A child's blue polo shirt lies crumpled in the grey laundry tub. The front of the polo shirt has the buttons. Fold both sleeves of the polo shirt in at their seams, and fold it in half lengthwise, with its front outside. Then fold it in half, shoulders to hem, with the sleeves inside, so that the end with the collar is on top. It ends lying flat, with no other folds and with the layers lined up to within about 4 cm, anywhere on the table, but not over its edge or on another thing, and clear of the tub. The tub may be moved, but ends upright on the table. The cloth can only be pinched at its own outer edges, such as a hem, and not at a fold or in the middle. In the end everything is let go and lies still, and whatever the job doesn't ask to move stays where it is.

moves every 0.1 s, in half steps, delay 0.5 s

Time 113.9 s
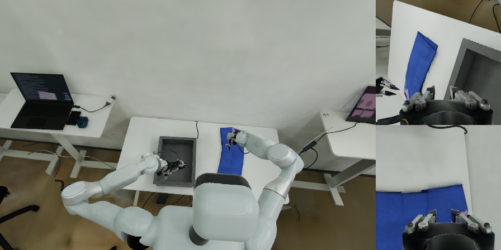C555 R589835450490586551519452585030e616708349 L510816389565571529432570480031e387745317

R493514454490502501500e519506487
R489512457492502505500
R488518441488504503500
R485520429486504501500
R489512457492502501500
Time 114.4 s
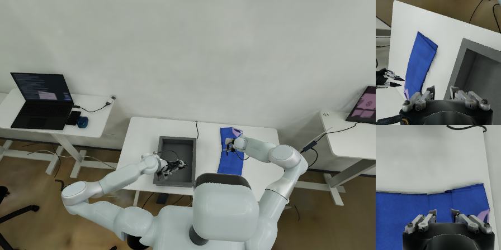C555 R585839435491590542522461589030e619706347 L510816389565571529432570480031e387745317

R491512455492502501500
R492518440488504501500
R487522427486504503500
R493514454492502501500
R493514454492502501500
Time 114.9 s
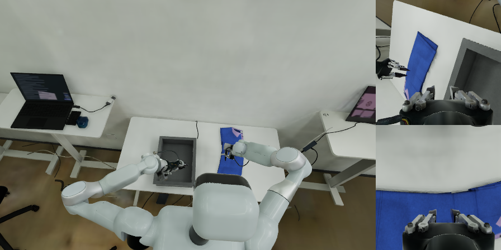C555 R582843422490594533525470592030e622706344 L510816389565571529432570480031e387745317

R490518443488504501500
R487520433486504501500e494492502
R493516452490502501500e488488507
R493512462494500500500
R494510466494502500500
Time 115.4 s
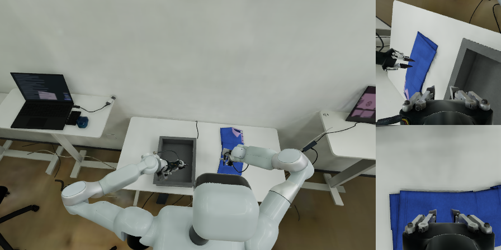C555 R579847409490596526528478593030e624706343 L510816389565571529432570480031e387745317

R494510464492502501500
R498510470494502500500e485488509
R498510474e481486511
R501506482496498498500
R497504484
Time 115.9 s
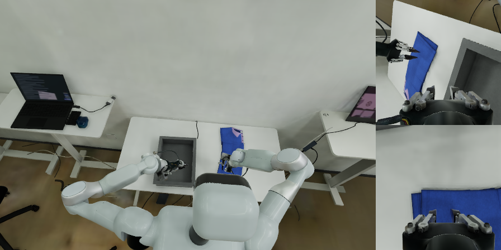C555 R577850397489598518531486594030e623705343 L510816389565571529432570480031e387745317

R497504486498500500500
R497506484
R499506484496502498500e481488511
R501506488e481488511
hold
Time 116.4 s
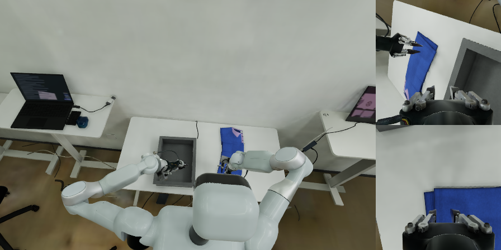C555 R576852391489598514532491594030e621703345 L510816389565571529432570480031e387745317

hold
hold
hold
hold
hold
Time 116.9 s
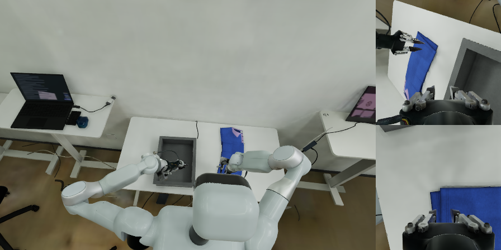C555 R575852387489599511533493594030e619702346 L510816389565571529432570480031e387745317

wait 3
R500514502500500500494
R500526502500500500494
R500530498
R498526498
R496520500
R494518500
R494516500e485506511
R496516498e485504511
R502514498
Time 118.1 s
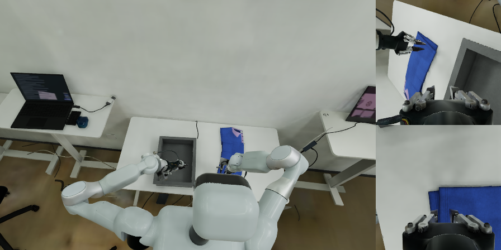C555 R576857388489599512533493594024e617705347 L510816389565571529432570480031e387745317

R502512496500500500476
R500508496500500500475
R500506494500500500485
R500502496500500500489
R500502494498500500489
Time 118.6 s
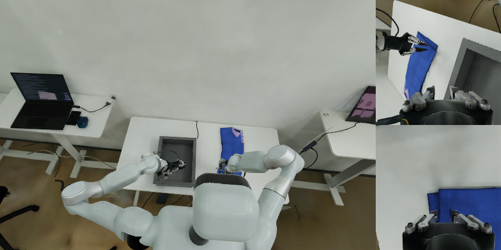C555 R575860389489599512533492594024e615707349 L510816389565571529432570480031e387745317

R500502494498500500489
R500502496
hold
hold
R494500476498496500490
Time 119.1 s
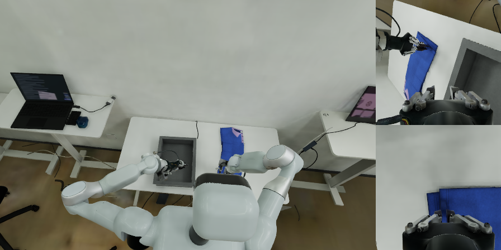C555 R575861389489599513533492594011e615708350 L510816389565571529432570480031e387745317

R487500455498492500490
R484500443498488502490
R486498443498488502490
R486498445498490500490
R484498443496490500490
R489498463496494500490
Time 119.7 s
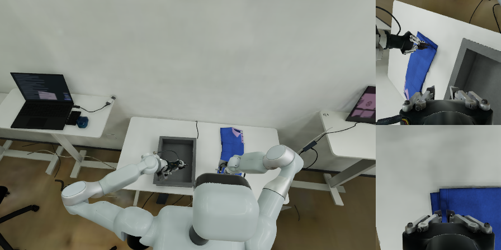C555 R574862386489599512531492595011e615708350 L510816389565571529432570480031e387745317

R492498470498496500490
R492498470500494500490
R489498463498494502490
R494498476
R497498482500498500490
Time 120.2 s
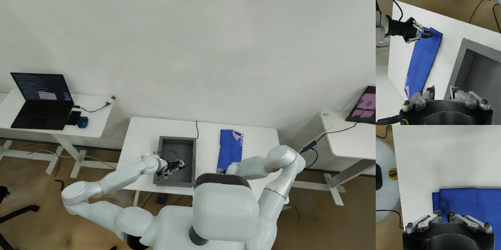C555 R570862372487599508522495597011e616706349 L510816389565571529432570480031e387745317

R495498484500496500490
R495498480
R495498482498496500490
R495498482
R495500482
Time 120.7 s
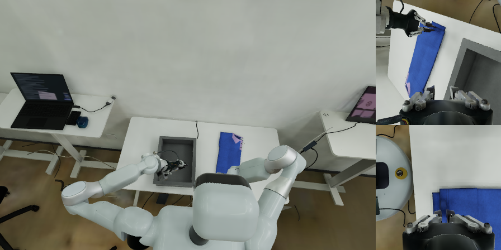C555 R569861367487599508519495598011e616706348 L510816389565571529432570480031e387745317

R495500484500496500490
R497500488
R500500494
hold
hold
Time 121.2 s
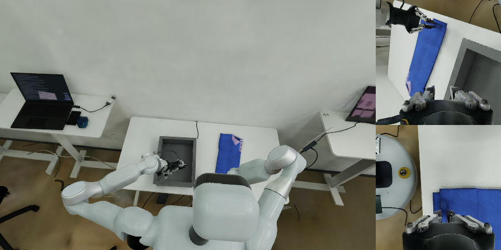C555 R568861364487599507517496598011e616705348 L510816389565571529432570480031e387745317

hold
R498496502500500500514
R499494508500500500509
R501454516500500500512
R504416524500500500506
R512424551506502500505
R523454569512506499500
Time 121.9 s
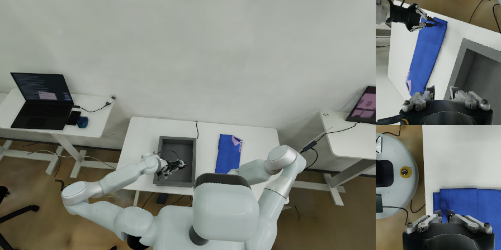C555 R567861362487599506515496599012e616705348 L510816389565571529432570480031e387745317

R524476558510506499500
R524488562510506499500
R527494570510504499500
R531496578512506497500
R531498576512506497500
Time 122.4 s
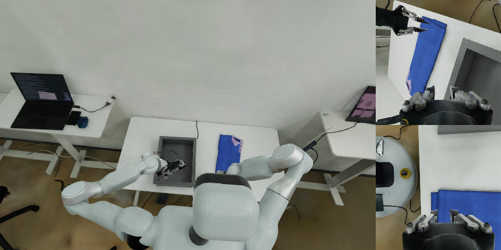C555 R568849367487599507515495599025e617696345 L510816389565571529432570480031e387745317

R529498574512506499500
R527496576512506499500
R527496576512506499500
R527498576510504499500
R527498574510504497500
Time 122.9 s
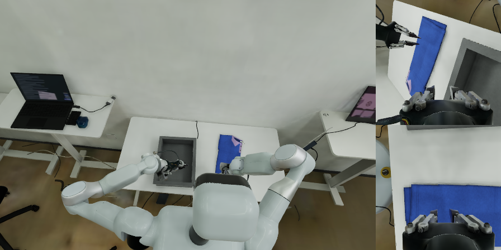C555 R574847383488598516519486597025e618694344 L510816389565571529432570480031e387745317

R525498576512506497500
R523498577512504499500e508526503
R525498576512504499500e510530503
R529502576512508499500
R529504574510506499500
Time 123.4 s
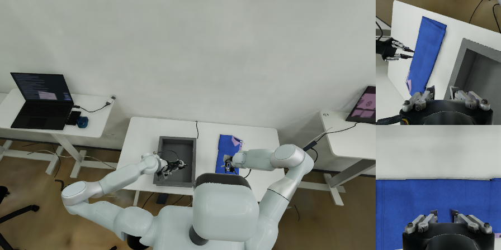C555 R581846401490596525523478595025e618697345 L510816389565571529432570480031e387745317

R527504574510506499500
R525504574510506497500
R523506575510504497500
R523506575510504499500e499540510
R525506574512504499505e501544508
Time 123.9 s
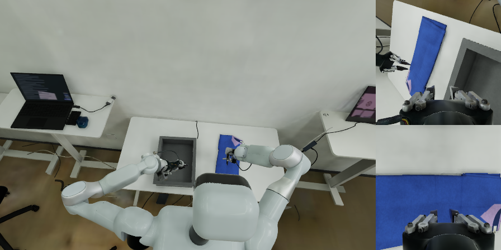C555 R587846419493594534526468591025e618702346 L510816389565571529432570480031e387745317

R529506572512506499505
R531508572510506499500
R525506574510506499500
R525506574510506497500
R521506567510504497500
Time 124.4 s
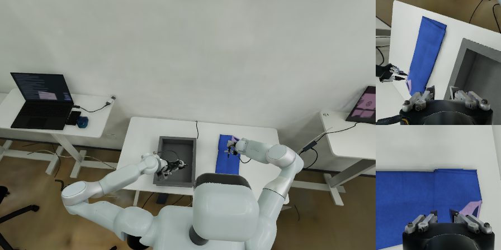C555 R593847437495590542528460587026e615709350 L510816389565571529432570480031e387745317

R513504545506502500500e492536505
R512504535504502500500e496532502
R515502537506504500500
R514502535506504500500
R508502530
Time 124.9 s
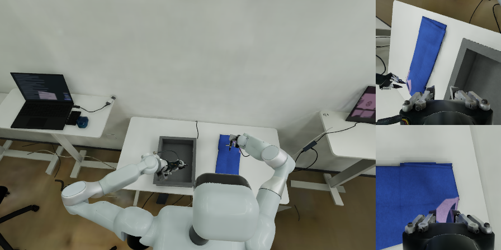C555 R600849454499586550531453582030e612719353 L510816389565571529432570480031e387745317

R508502524504502500500
R508500522
R503502516
R505498518502502500500
R505498518504502500500
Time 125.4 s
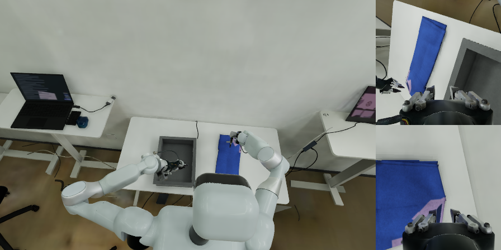C555 R603850463500584554532449580030e609726354 L510816389565571529432570480031e387745317

R505500518
R503500510
R502498506
hold
hold
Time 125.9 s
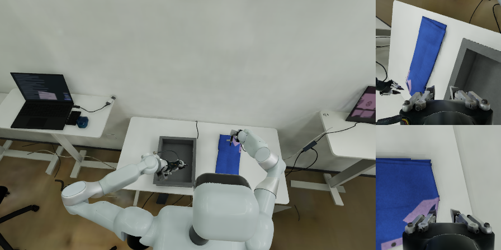C555 R605850467501583555533447579030e607729355 L510816389565571529432570480031e387745317

hold
R506516502498502502500
R512530499494504504500
R512530497494504502500
R510522499
R506518502496502502500
R508520499
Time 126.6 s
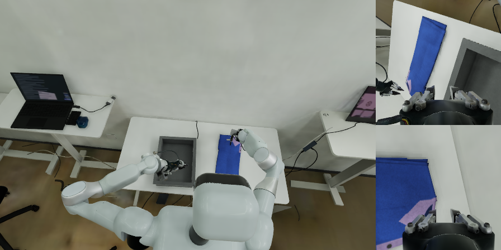C555 R605850469501583556533447578030e605731355 L510816389565571529432570480031e387745317

R508514503
R506516500498502502500
R504510498
R502510502500502500470
R500512502500500500470
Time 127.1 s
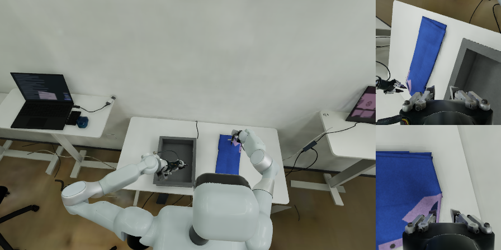C555 R608856468500585552536451580030e603738356 L510816389565571529432570480031e387745317

R498512500500500500480
R500504500500500500489
R500502500500500500489
R502502498500500500489
hold
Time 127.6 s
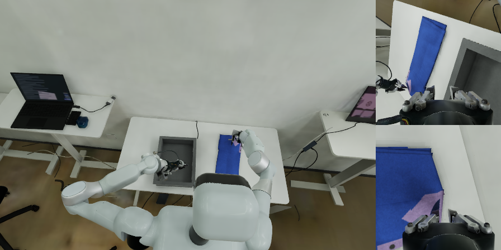C555 R609859468500586551537452580016e601742355 L510816389565571529432570480031e387745317

hold
hold
hold
hold
R499458484502498506490
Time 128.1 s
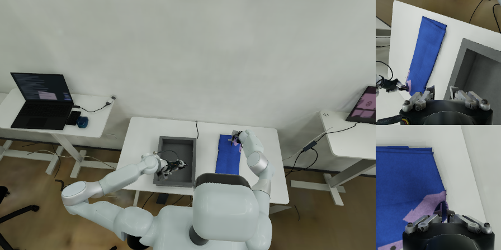C555 R608860468500586551537452580012e600743355 L510816389565571529432570480031e387745317

R494414470505496514490
R503384464507496518490
R505384462509496517490
R498404440507494514490
R495414426505492512490e595428423
R492424414505490512490e592444411
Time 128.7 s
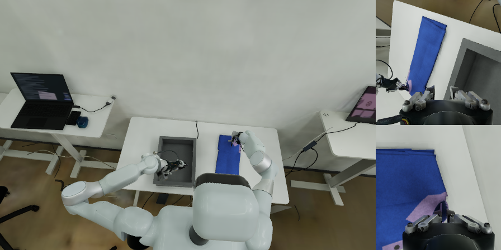C555 R606857465496586552537453580012e605737354 L510816389565571529432570480031e387745317

R492426414505490514490
R490446420503490510490
R495464428502492506490
R493476430502492504490
R493478430502492502490
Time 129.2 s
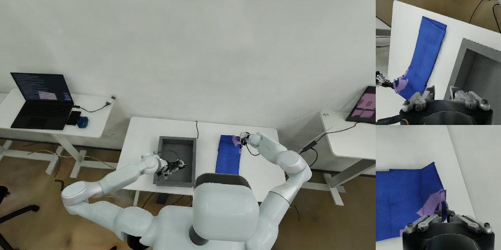C555 R604832449481581555537454581012e629713339 L510816389565571529432570480031e387745317

R491480430500492502490e543500431
R491482428500492504490e543508427
R491486430502492504490
R491494428502492500490
R491500428500492500490
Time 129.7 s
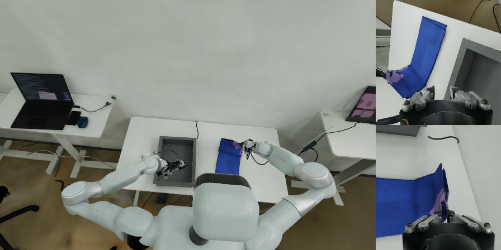C555 R601824431472579555532454583012e641705324 L510816389565571529432570480031e387745317

R491504428500492500490
R491508430500492498490
R489512429498492498490e524528436
R495506458e515524457
R495510460500496500490
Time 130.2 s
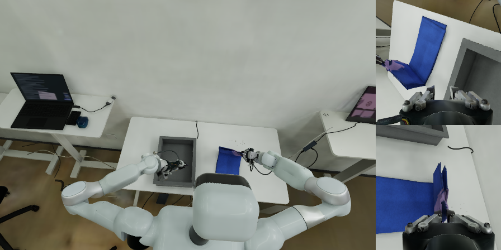C555 R598822413467579552525454585012e650706308 L510816389565571529432570480031e387745317

R492520444502492496490
R489526431500492496490
R489534435498494496490
R492538438500494494490
R492544436499494492490e506524472
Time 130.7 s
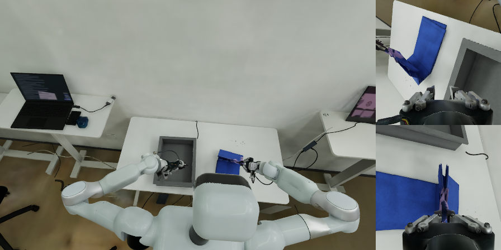C555 R595824398464579549518454587012e654710295 L510816389565571529432570480031e387745317

R490552437497494492490
R490554443497494492490
R492552448497494492490
R493556456497494490490
R494558466499496490490
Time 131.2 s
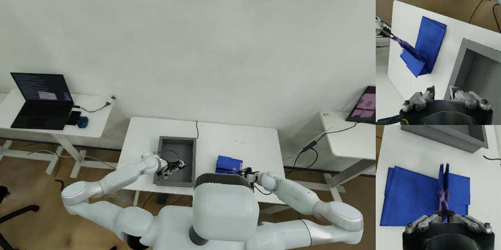C555 R592832382466581547507453588012e656714288 L510816389565571529432570480031e387745317

R494554470497496490490e493510543
R496534478498498494490e497510520
R499526490500498496490
R501528492500498494490
R503528492500498494490
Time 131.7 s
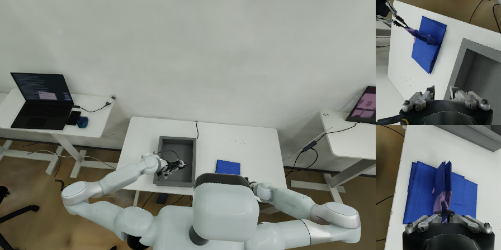C555 R590843373469583546501452588012e656716289 L510816389565571529432570480031e387745317

R502522494
R506520494500500496490
R507522491498500494490
R507522491498500494490
R509526487498500494490
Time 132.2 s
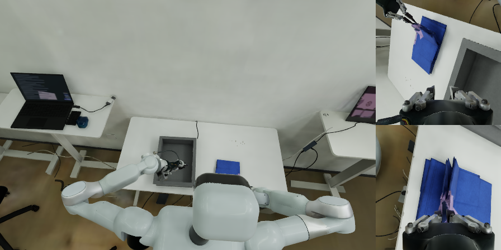C555 R589851368472585545497452588012e655718297 L510816389565571529432570480031e387745317

R511526483496500494490
R513522483494500496490
R515520483494500496490
R515518483494502496490
R515518483496502496490
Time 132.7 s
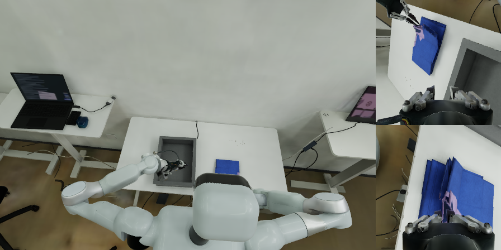C555 R587853369473584547495450587011e654719301 L510816389565571529432570480031e387745317

R513518483496502496490
R513518481494500496490
R511516481494500496490
R511516483494500498490
R511516483494502498490
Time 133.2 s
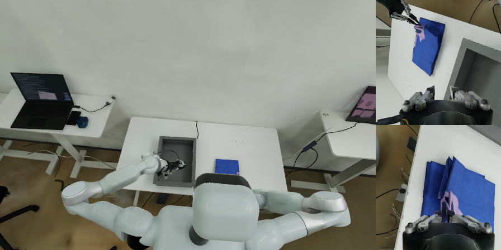C555 R587854369473584547495450587011e653719302 L510816389565571529432570480031e387745317

R513516483494502496490
R515516483494502496490
R513516483494500496490
R511516483494500496490
R511516483
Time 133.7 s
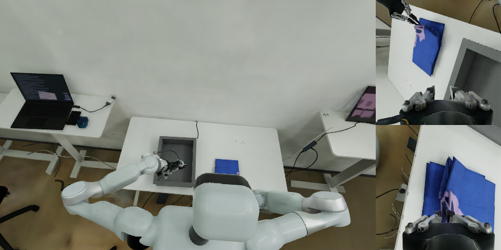C555 R587854369473584547495450587011e653719302 L510816389565571529432570480031e387745317

R513516483
R513516483
R513516483
R513516483496502498519
R513516483496502498519
